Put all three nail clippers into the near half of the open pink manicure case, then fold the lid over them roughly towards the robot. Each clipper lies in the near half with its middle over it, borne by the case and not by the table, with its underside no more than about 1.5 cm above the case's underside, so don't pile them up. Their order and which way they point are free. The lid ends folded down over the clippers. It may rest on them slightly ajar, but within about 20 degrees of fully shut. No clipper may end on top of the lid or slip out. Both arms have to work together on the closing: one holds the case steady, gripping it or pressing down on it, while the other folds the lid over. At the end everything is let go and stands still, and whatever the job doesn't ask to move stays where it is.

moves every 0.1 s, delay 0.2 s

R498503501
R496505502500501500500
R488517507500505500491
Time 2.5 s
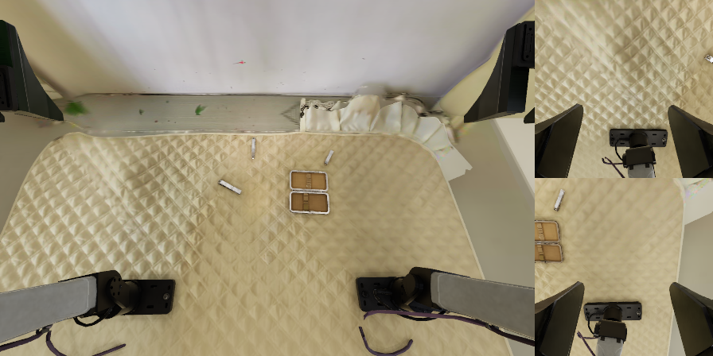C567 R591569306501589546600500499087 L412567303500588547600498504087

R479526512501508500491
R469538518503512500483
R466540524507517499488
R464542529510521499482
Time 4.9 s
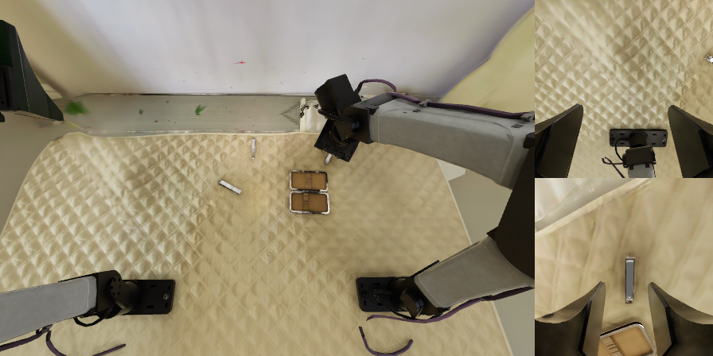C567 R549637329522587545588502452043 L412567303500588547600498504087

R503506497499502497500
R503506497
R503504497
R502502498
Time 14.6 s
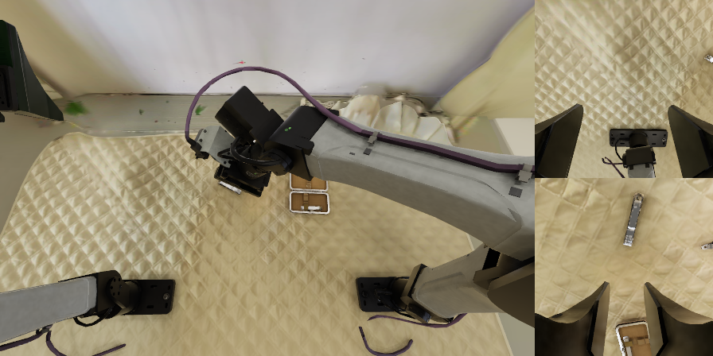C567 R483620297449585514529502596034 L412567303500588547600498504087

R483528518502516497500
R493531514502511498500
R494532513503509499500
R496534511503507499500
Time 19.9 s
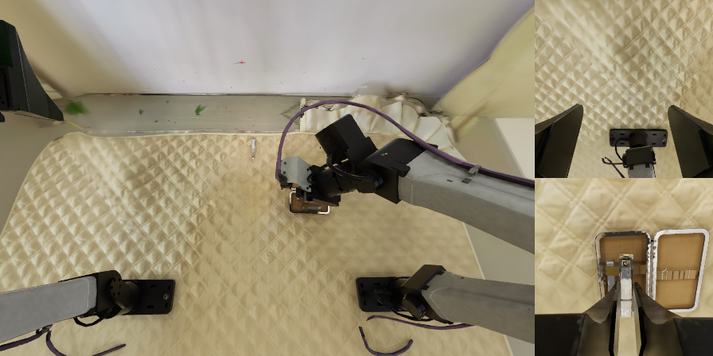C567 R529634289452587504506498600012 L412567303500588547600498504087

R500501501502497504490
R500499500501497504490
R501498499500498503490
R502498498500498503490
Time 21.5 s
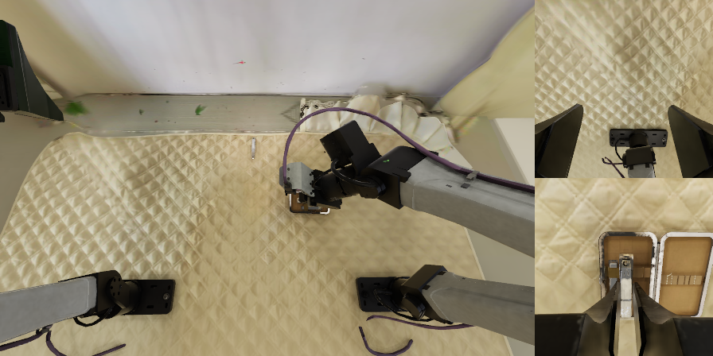C567 R529636289447585505503496600012 L412567303500588547600498504087

R501507502
R501510502498502498490
R501513502497502497490
R501514502497501497490
R501514501497501497490
R501511502498501497514
R500509502498501498506
R501508502498501498500
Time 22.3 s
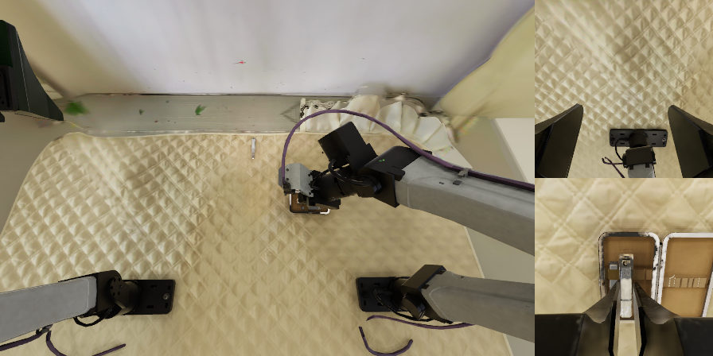C567 R529637289448586503503498600013 L412567303500588547600498504087

R501508502498501498500
R500502503500501499500
R498497505502501500500
R496484509507501503500
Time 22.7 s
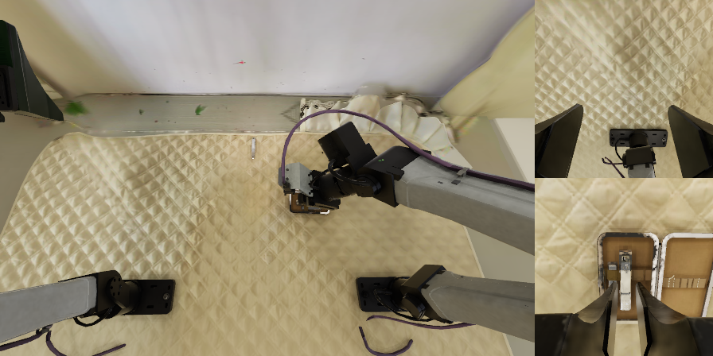C567 R529638289448586503503498600018 L412567303500588547600498504087

R493472512511501506500
R494461511509502505500
R496456508505503502500
R495462508497509498500
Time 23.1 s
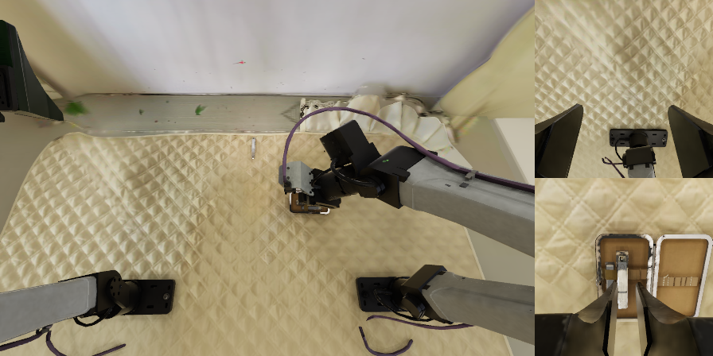C567 R528632291445583509503492600018 L412567303500588547600498504087

R495468507491514495500
R490482512489525494505
R485497519487534492505
R479507525488541493507
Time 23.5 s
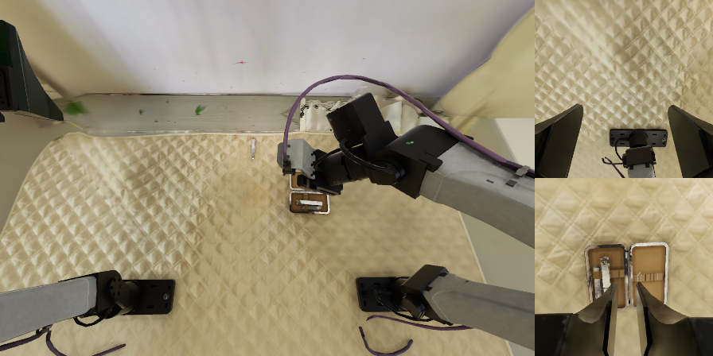C567 R524619297443581514513492599019 L412567303500588547600498504087

R475506533492545495500
R473501541496548497507
R470497547500549498505
R468496550502550499507
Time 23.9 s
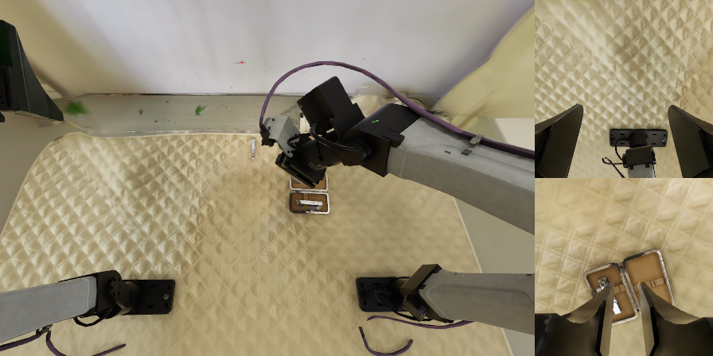C567 R516621304455587522547501588027 L412567303500588547600498504087

R468497549503551499500
R469498548502551499500
R472500545501551499500
R477504540500551497500
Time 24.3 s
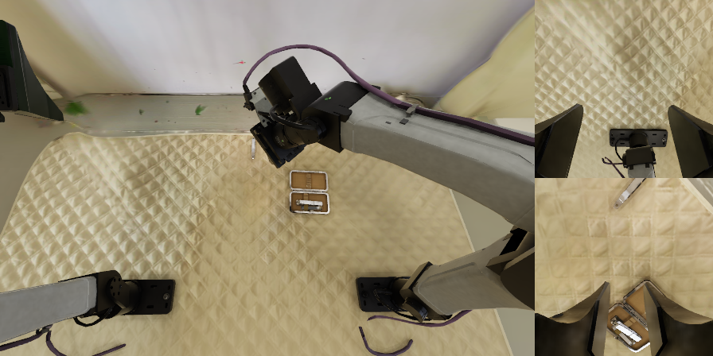C567 R503619319467586540579503561034 L412567303500588547600498504087

R481508535499550496500
R487516527499544495500
R493524519498539494500
R502532509498528493500
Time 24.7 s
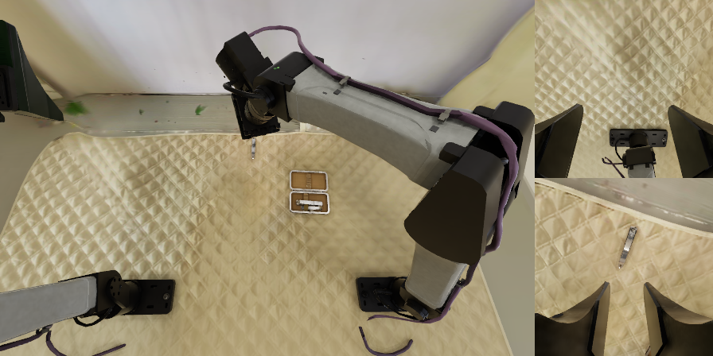C567 R491618334483585550597507522034 L412567303500588547600498504087

R505536503499520492500
R508538498499512492500
R506539498501508493500
R505541498501506494500
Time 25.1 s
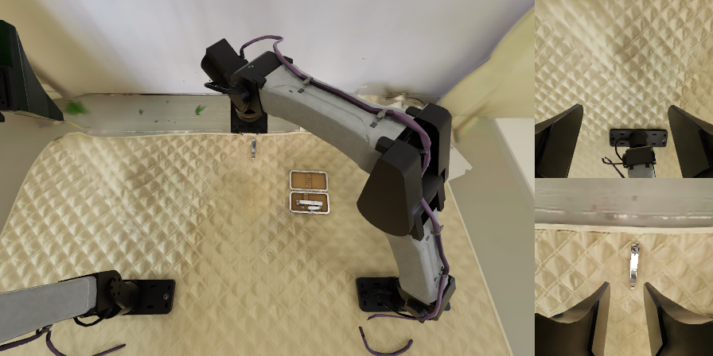C567 R490626337495587550600506501034 L412567303500588547600498504087

R502541500502505494500
R499532504504504496500
R498527504504503496500
R499521503504503496500
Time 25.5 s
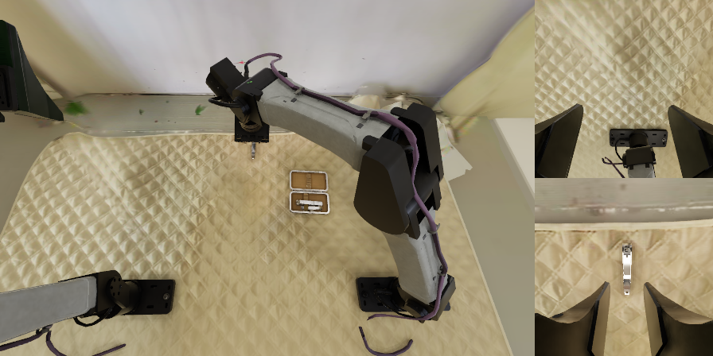C567 R492634335497588548600504499034 L412567303500588547600498504087

R499517503504503495500
R501516502503503495500
R502516501503503494500
R502516500502503494500
